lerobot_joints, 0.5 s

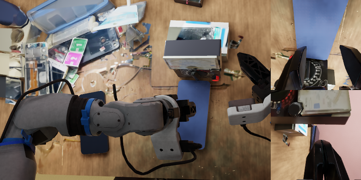R joints -14 -51 20 19 -36 -40 -9, 318 -172 102, 75 63 -21, 27 -1 96, 0. L joints -76 22 -86 -5 31 7 -74, 229 -50 47, 18 -11 -98, -6 99 -13, 48. Camera 153 -194 712, 16 34 -93, 6 -94 -33
{"right_j1.pos": -14.1, "right_j2.pos": -51.1, "right_j3.pos": 20.0, "right_j4.pos": 19.4, "right_j5.pos": -36.1, "right_j6.pos": -39.9, "right_j7.pos": -9.4, "right_grip.pos": 0, "left_j1.pos": -76.2, "left_j2.pos": 22.0, "left_j3.pos": -86.1, "left_j4.pos": -4.7, "left_j5.pos": 31.3, "left_j6.pos": 6.7, "left_j7.pos": -73.9, "left_grip.pos": 59}

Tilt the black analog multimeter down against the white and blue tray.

{"right_j1.pos": -14.1, "right_j2.pos": -51.1, "right_j3.pos": 20.0, "right_j4.pos": 19.4, "right_j5.pos": -36.1, "right_j6.pos": -39.9, "right_j7.pos": -9.4, "right_grip.pos": 0, "left_j1.pos": -46.0, "left_j2.pos": 51.9, "left_j3.pos": -62.6, "left_j4.pos": -33.0, "left_j5.pos": 25.0, "left_j6.pos": 25.2, "left_j7.pos": -42.8, "left_grip.pos": 0}
